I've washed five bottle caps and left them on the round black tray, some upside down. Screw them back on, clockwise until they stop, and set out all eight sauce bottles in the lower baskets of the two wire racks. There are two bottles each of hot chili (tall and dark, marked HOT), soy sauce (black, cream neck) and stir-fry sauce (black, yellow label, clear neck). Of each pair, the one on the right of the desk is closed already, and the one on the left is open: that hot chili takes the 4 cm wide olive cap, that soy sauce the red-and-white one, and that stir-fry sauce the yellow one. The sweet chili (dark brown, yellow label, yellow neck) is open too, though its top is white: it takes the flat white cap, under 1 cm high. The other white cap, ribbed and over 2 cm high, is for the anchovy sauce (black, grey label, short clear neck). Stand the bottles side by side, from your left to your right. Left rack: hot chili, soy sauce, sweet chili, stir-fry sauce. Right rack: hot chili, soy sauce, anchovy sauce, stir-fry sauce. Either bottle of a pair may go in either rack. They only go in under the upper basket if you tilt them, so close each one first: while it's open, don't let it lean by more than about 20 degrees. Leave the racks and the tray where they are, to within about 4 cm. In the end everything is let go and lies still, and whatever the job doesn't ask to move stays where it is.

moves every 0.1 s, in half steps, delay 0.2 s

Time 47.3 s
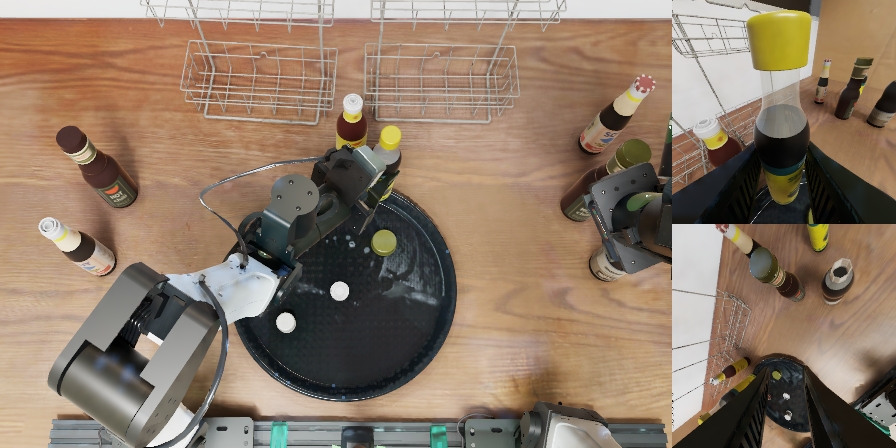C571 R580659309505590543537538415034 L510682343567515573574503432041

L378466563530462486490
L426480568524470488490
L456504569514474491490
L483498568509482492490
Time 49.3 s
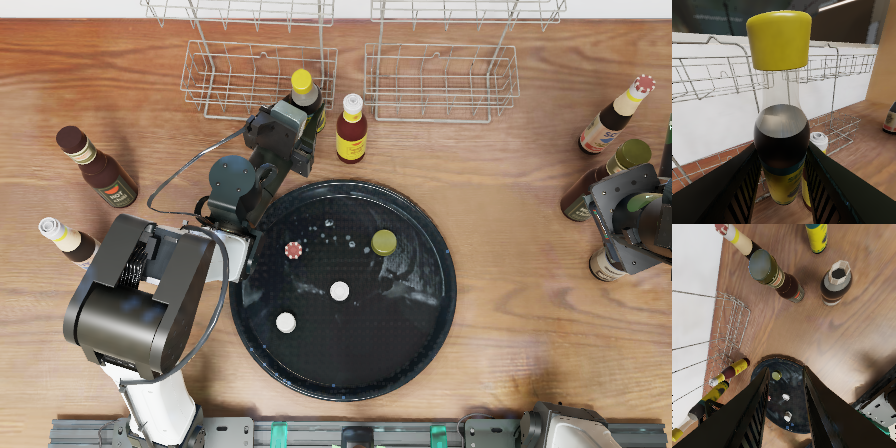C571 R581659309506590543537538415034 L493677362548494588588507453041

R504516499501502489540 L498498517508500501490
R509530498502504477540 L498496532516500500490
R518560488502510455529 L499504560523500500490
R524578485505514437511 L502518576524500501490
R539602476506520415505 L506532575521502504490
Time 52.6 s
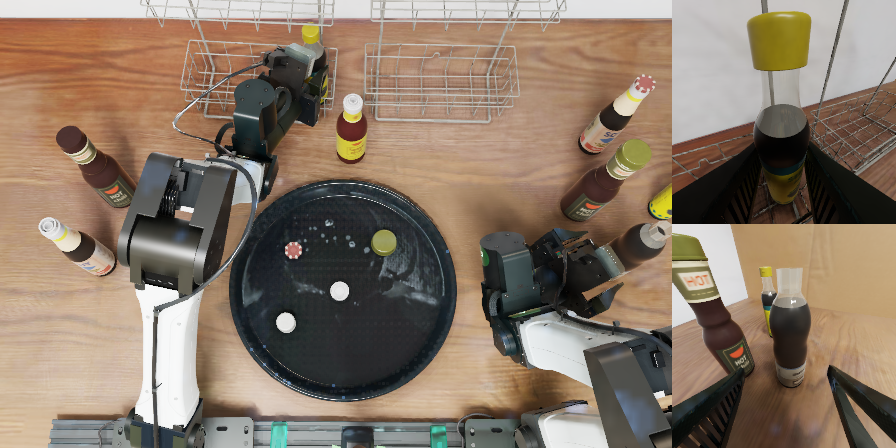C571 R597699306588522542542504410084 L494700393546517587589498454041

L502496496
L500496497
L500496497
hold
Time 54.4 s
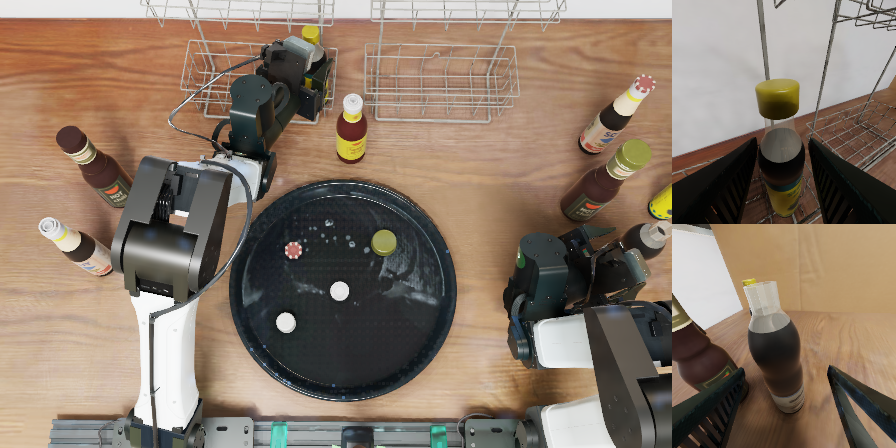C571 R608699306591518538537512408076 L494692393547511588588499453054

R513508536490486500500 L450552417485500504500
R505502532496488501500 L446554408476500509500
R500498528497490500500 L451554401469502515500
R496496527500492500500 L464552377453504525500
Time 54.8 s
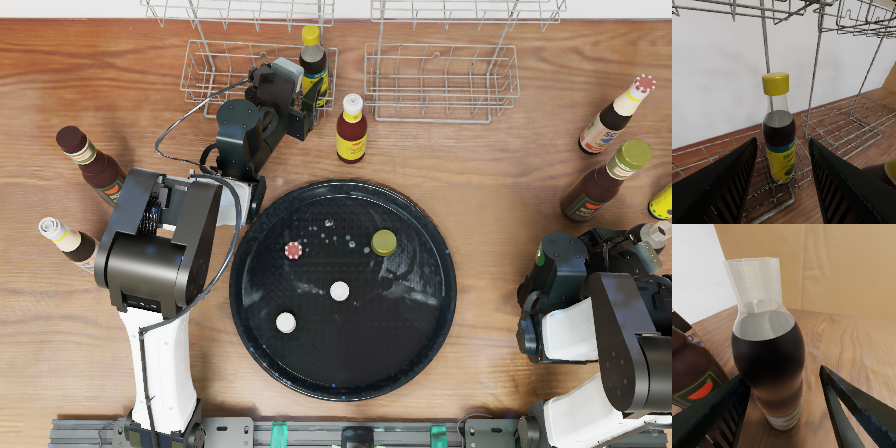C571 R611701308590520539539506408068 L488693380547513588588498453054

R496494527501492502500 L474550357441506535500
R495494525501494502500 L484538341439506539500
R496492527504494502500 L490526338443508541500
R495492519503494500500 L496532336443508544500
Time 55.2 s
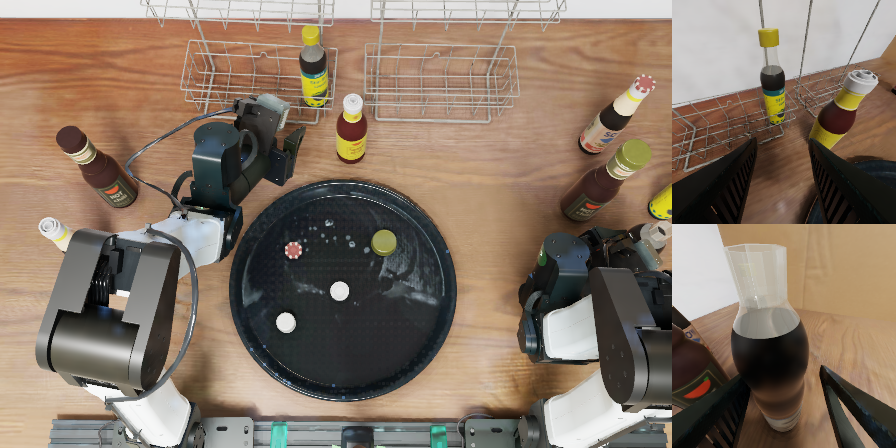C571 R611701309589521540540504409068 L483696356545546577588496452054

R497496513 L491540337441508545500
R498496507 L488540340441508548500
R498498504 L488532345443506547500
L489516360445506547500
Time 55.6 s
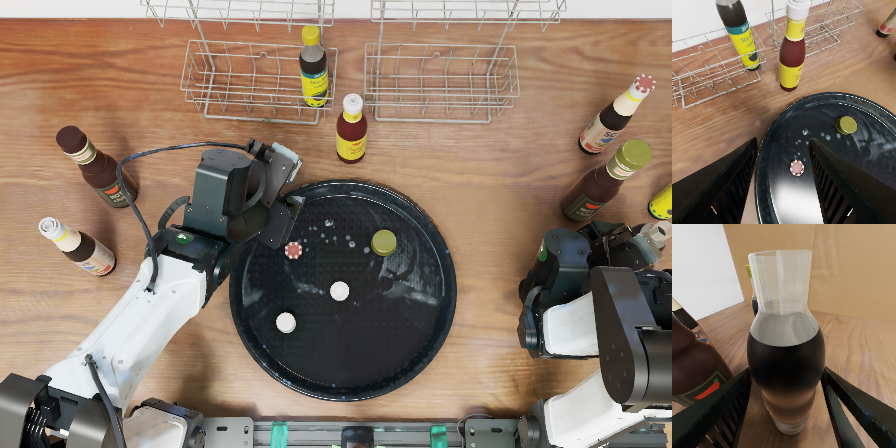C571 R611701311588521542542505410068 L483698324536578551585496447054

L490508367447504546500
L489514391448502544500
L489520411450500543500
L489540445461496537500
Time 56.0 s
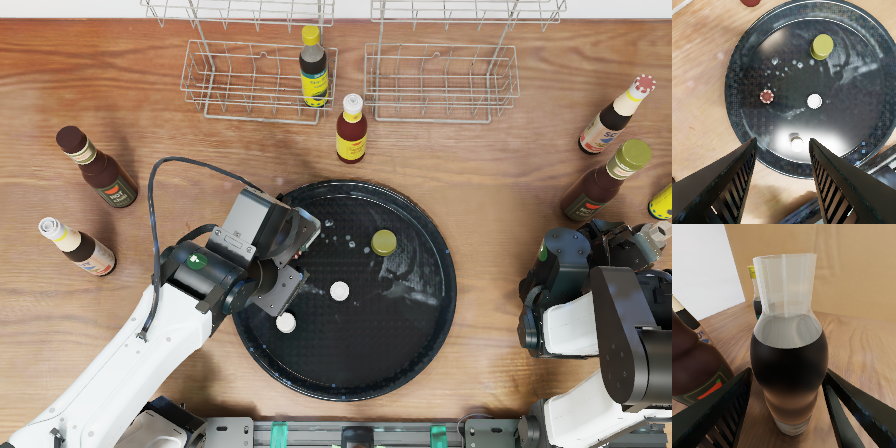C571 R611700311588521543543505410068 L481698294516597518579498439054

L491560464467496532500
R501504494 L488566479476494525500
R498508488496500501500 L485568484482496519500
R500512487493500501500 L483558485485496517500
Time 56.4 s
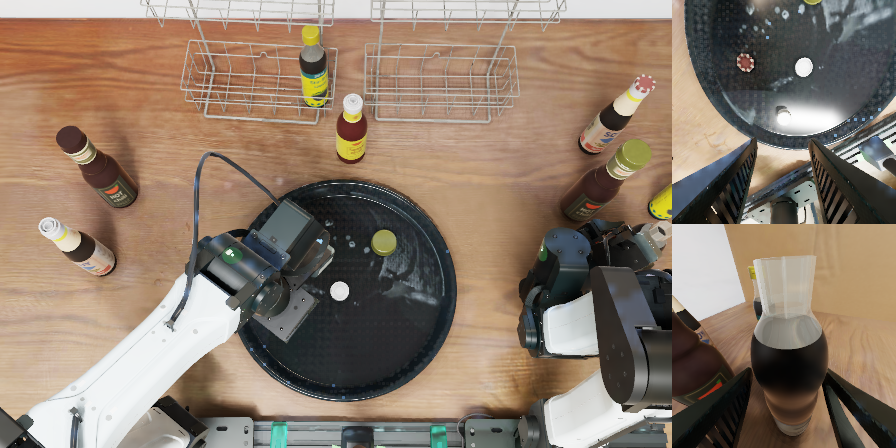C571 R611700311588520543543507410068 L482701290508599507579498439054

R500512487493500501500 L478550479482496519500
R498508488 L479540481484498518500
R500508487 L481536482485498517500
R500508487 L481536482485498517500
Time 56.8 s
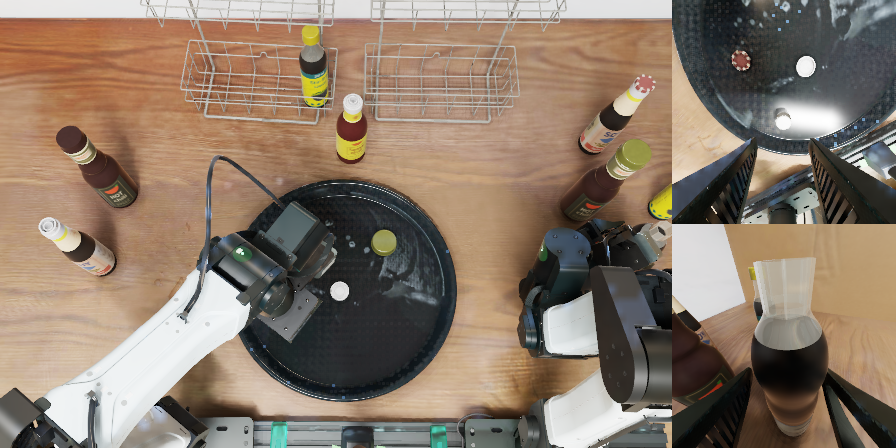C571 R611700311588520543543506410068 L482704290508599508580498440054

R498508488 L479536481485498517500
R500506490 L482530484487498516500
R501502494 L487520487490498510500
L492510493495500507500
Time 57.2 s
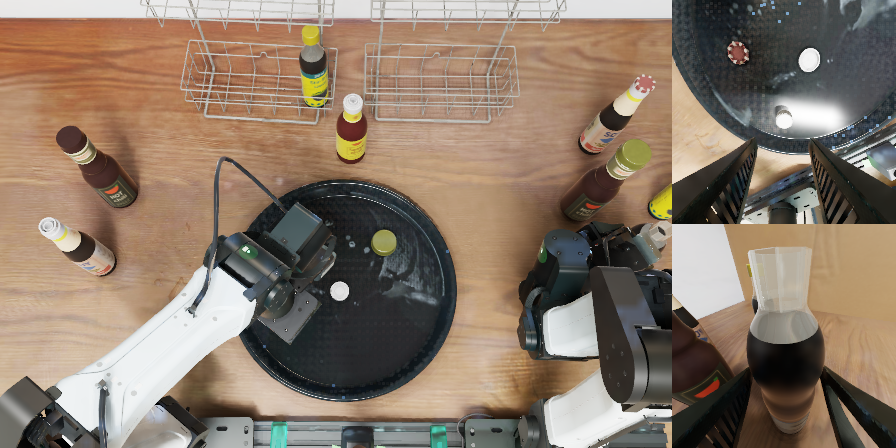C571 R611701310588521542543504410068 L481707289503600504580500440054

L496504495
hold
hold
hold
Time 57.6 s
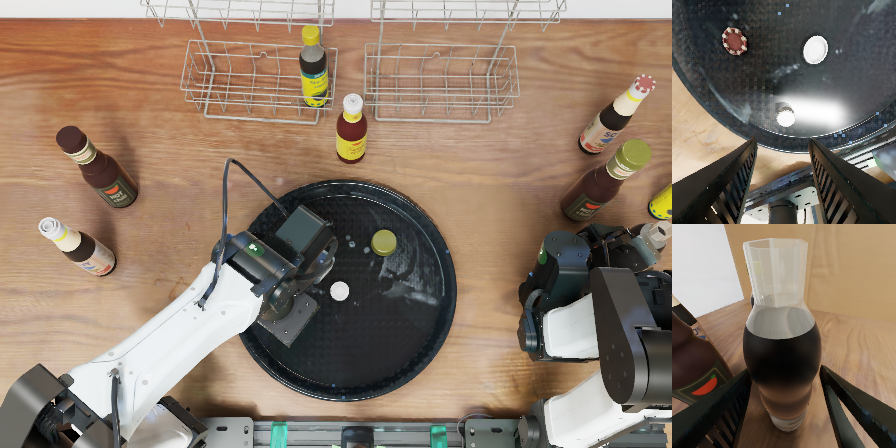C571 R611701310588521542543504410068 L480708288500600502580501440054

hold
R500500500500502500460 L502520499
R500500500500502500460 L503538500
R502498499503502500460 L503554497
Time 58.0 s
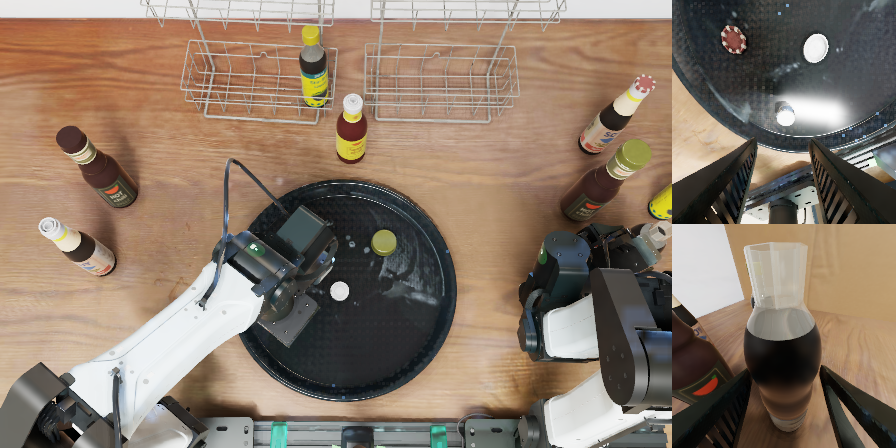C571 R611701310588522543543503410050 L480710288500600502580501440054

R500498500503502500460 L503556497
R500476500502502499460 L503548497
R502454499 L500540497
R501420502 L501532502
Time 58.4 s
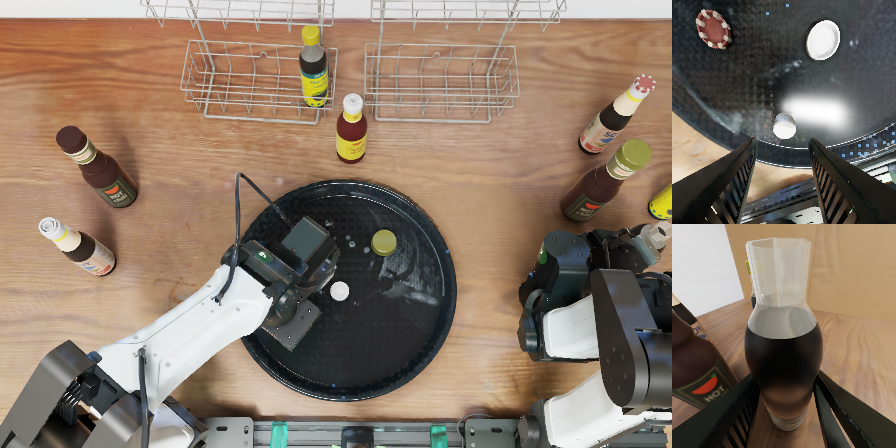C571 R611701309588523542543503410051 L480718287499600501580501440054

R502390509513502497490 L501528502
R505386519520502496490 L501518502
R504396527523502497490 L501508502
R505428525519504498490 L503502503
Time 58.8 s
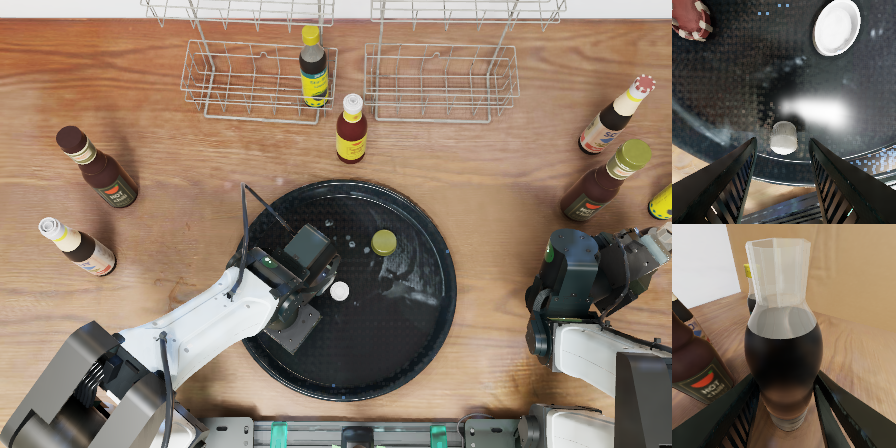C571 R610693307587526541544497410051 L480723287499600500580501440054

R505448519515504496490 L504500505
R505456519515504496490 L504500505
R505456519515504496490
R505456519515504496490
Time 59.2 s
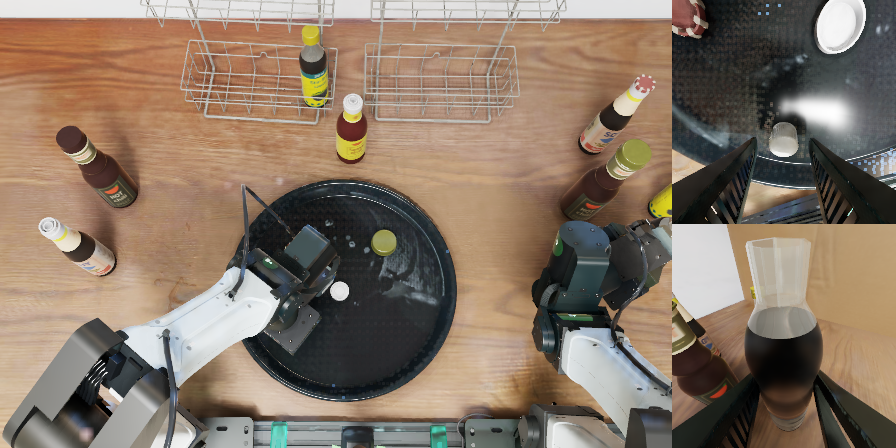C571 R610689307587526542544498410051 L480723287499600501580501440054

R505456519515504496490
R506462513513504497490
R505474506510504497490
R506486501506504498490
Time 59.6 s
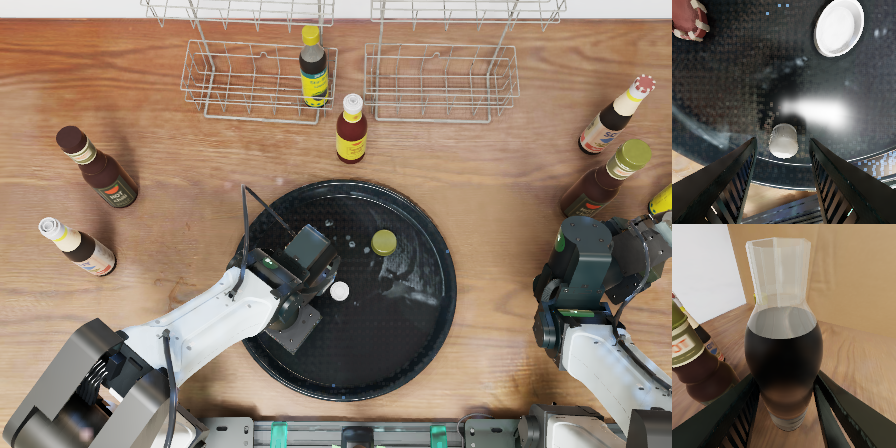C571 R610686310587524543544502410051 L480723287500600501580501440054

R503494497
R503498497
hold
hold
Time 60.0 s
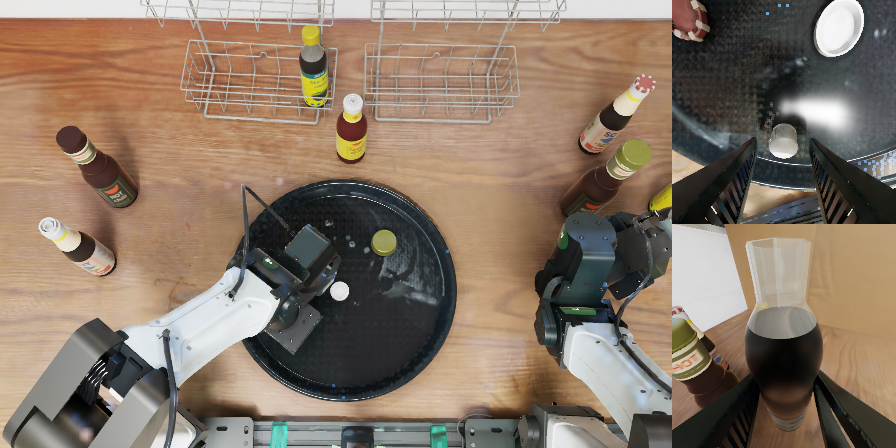C571 R610684310588521543543504410051 L480723287500600501580501440054

hold
hold
L500500500502502499473
L500500500502502499473
R477506500497492500490 L499500498500502500487
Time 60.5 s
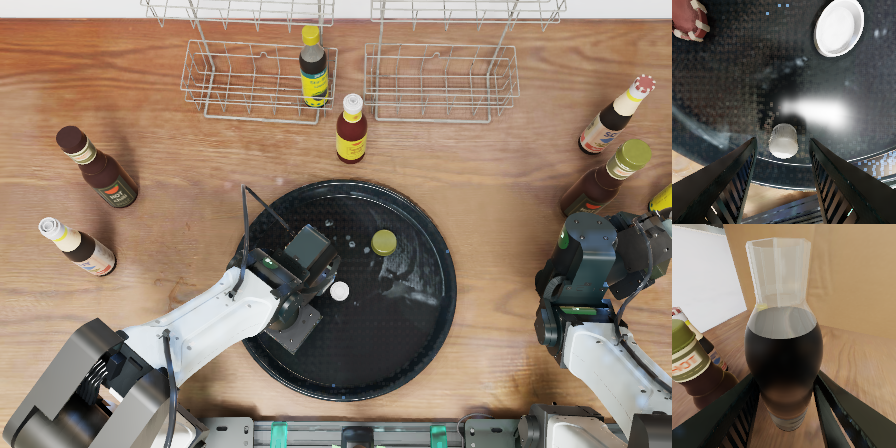C571 R611684310588521542542504410051 L480724288500600502580501440035

R454508501496484498490
R412504509498470494490
R378504514499458493490
R357512508495450491490 L499476498
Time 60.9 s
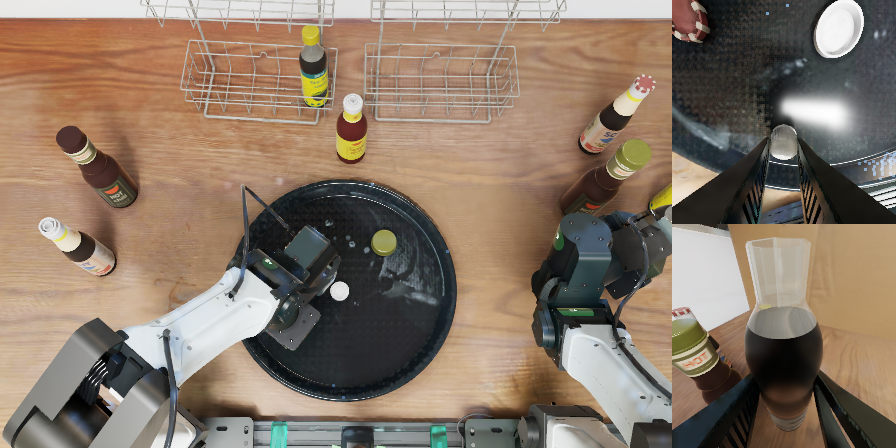C571 R605682312585519549548506413051 L480724288500600502580501440029

R354512500496450488490 L499452498
R349508499496450488490 L500424510502486496500
R349506501496452488490 L507404531509470492500
R351502500497454490490 L496410542511436491500
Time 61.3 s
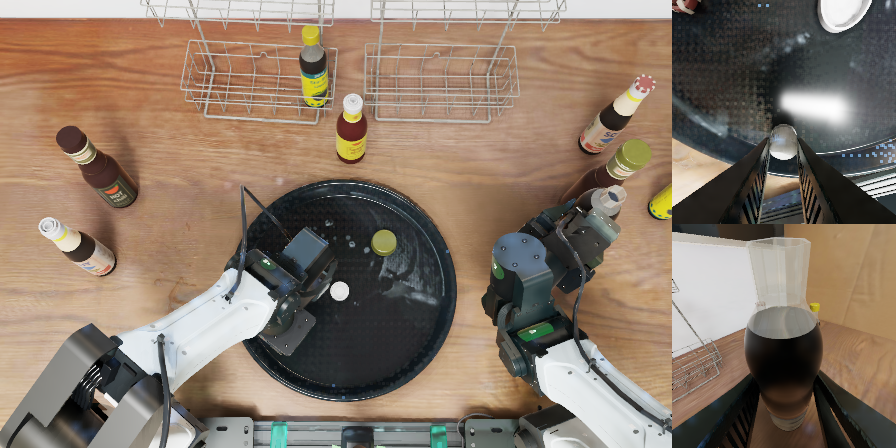C571 R575679316563515576576506436051 L478718285496600497581501441029

R348498503497454490490 L479422548509408492500
R343488504499452493490 L463430553506388495500
R340486503499452493490 L456430557507378497500
R339490499499452493490 L448428560507374497500
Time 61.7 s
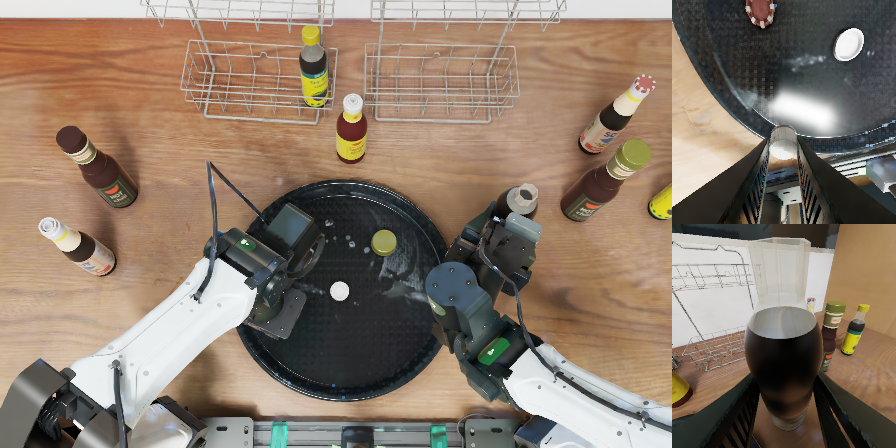C571 R549677317540512591591503459051 L472707290497600497598503480029

R338494497497450493490 L441428561509372498500
R334498496495448491490 L435430563509372498500
R328500495495444494490 L434432564509374498500
R320504494493440495490 L430436562507374499500
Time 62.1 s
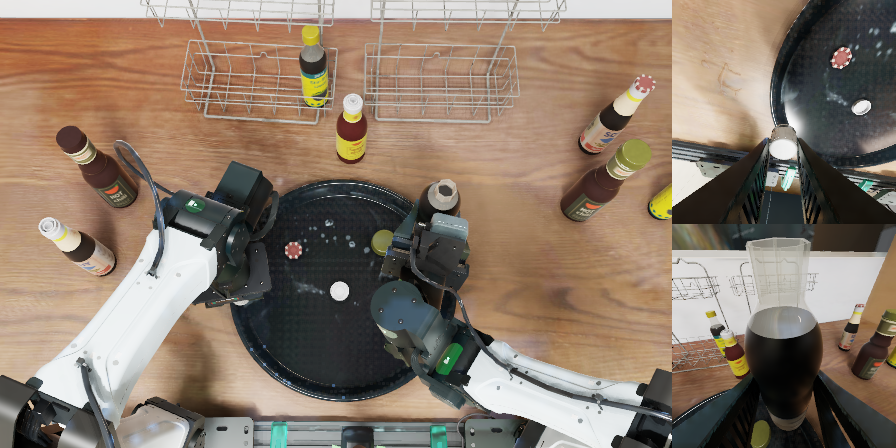C571 R528674317521511597598503479051 L463698297497600496593504535029

R319508493493438495490 L428438561506374501500
R313510489495438497490 L424440559506374501500
R311512486493436498490 L423438560506372501500
R307514481494434499490 L419440558506372501500
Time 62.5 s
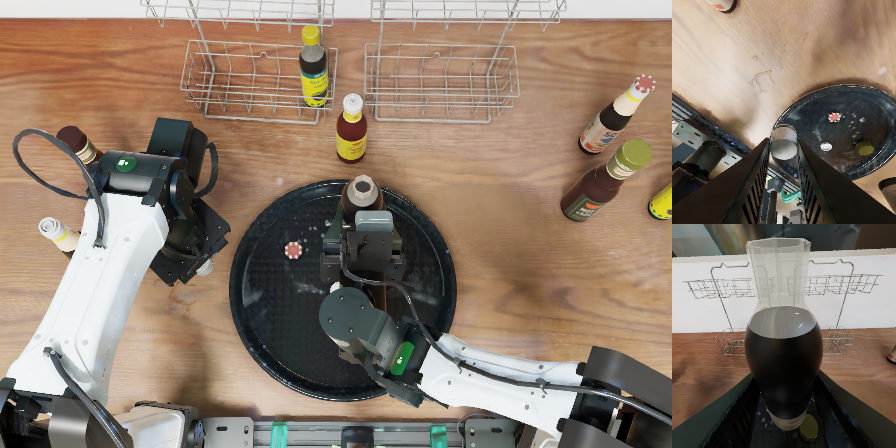C571 R502672318496511599600503504051 L450688306498600496554504584029

R307514479496432501490 L419440558506372501500
R305520473497430500490 L419442556506372501500
R305526465496426498490 L420442554508372501500
R308544460495420497490 L428450548508384501500
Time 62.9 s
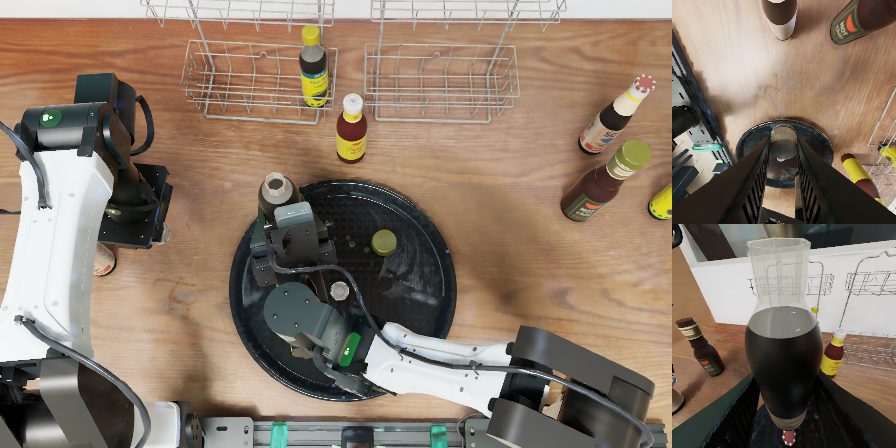C571 R476672319470512595595504530051 L436679315499600496494504600029

R313560454495416494490 L436456542507396499500
R339584451492418491490 L453468531504420499500
R366602449490422488490 L465478523504438499500
R407602452491438489490 L480486514503462500500
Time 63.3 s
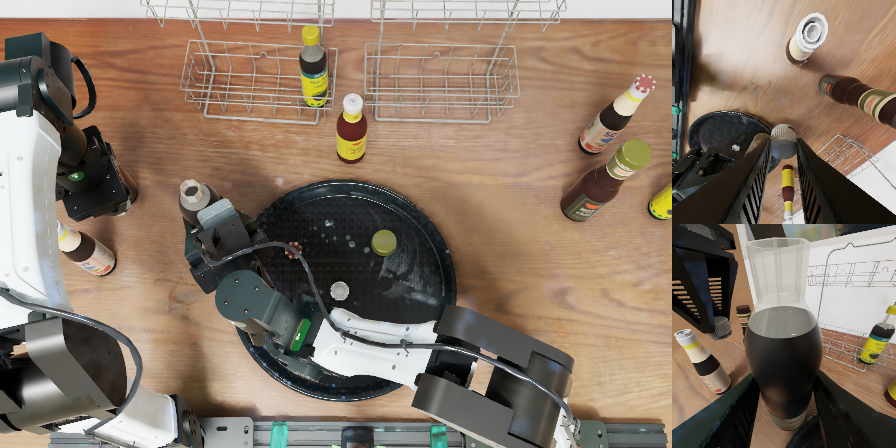C571 R450680318442516580581503558051 L426672321500600499445501584029

R437596461493452495490 L486490509502476499500
R466582471496468498490 L491492505502486499500
R483576475496478498490 L491492505502490499500
R484542480498484501490 L491492505502492499500
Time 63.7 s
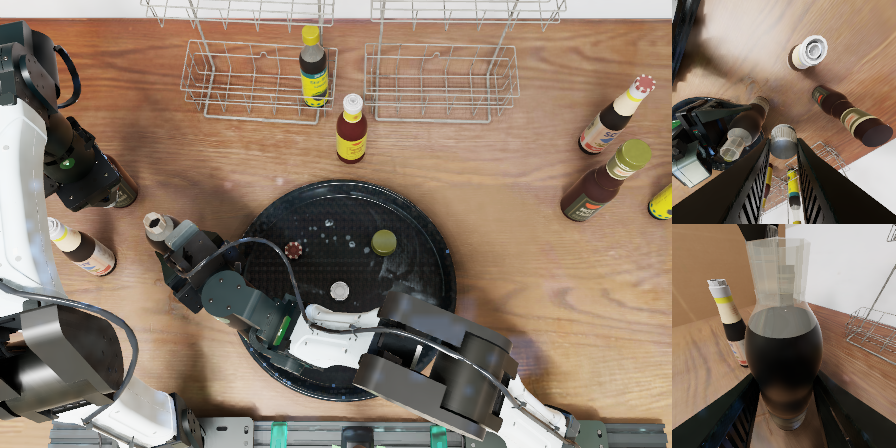C571 R441697314427522565567502574051 L424672322500600499435501576029

R481514482499486506490 L492494506502492499500
R482502484499486506490 L494496505502494499500
R482500484499486506490
R485504484500488503490
